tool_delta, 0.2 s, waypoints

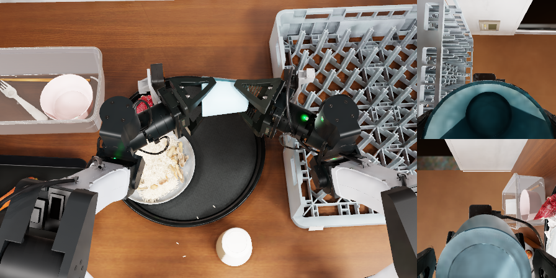R 61 687 354, -88 2 48, 1 100 -2, 76. L 1 689 359, 85 2 52, 1 -100 3, 75. Camera 888, 0 93 36, 100 0 0

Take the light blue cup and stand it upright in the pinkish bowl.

R500500500500500500517 L500504500499500501496
